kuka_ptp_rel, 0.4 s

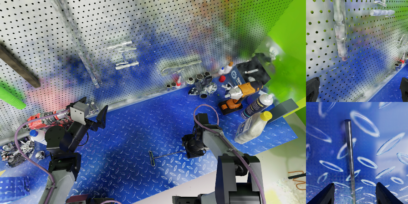R joints 0 97 47 -44 -15 76, 237 -186 29, -8 26 -96, -97 -23 1, 45. L joints 7 62 27 31 29 2, 360 195 280, 93 -37 -6, -37 -93 1, 89. Camera 71 -22 892, 44 -1 -90, 0 -100 1

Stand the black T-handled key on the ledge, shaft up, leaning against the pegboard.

R: PTP_REL {A1 0.16, A2 1.77, A3 -0.47, A4 2.32, A5 -0.01, A6 0.17}
R: GRIP(45.4)
L: GRIP(89.5)
